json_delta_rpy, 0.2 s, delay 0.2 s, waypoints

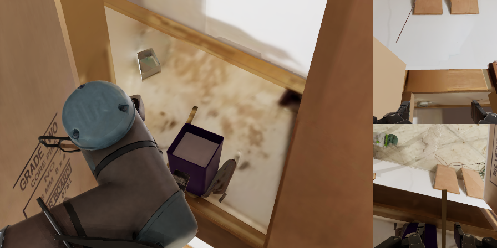R 484 298 78, 35 7 -93, -23 97 -1, 45. L 254 599 101, 85 3 -52, -1 100 3, 88. Camera 149 1 764, 52 37 -77, 57 -82 0

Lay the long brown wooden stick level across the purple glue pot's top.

{"right": {"position": {"x": -3.7, "y": 10.7, "z": -42.4}, "rotation": {"roll": -2.7, "pitch": 13.0, "yaw": 2.3}, "grip": 0.32}}
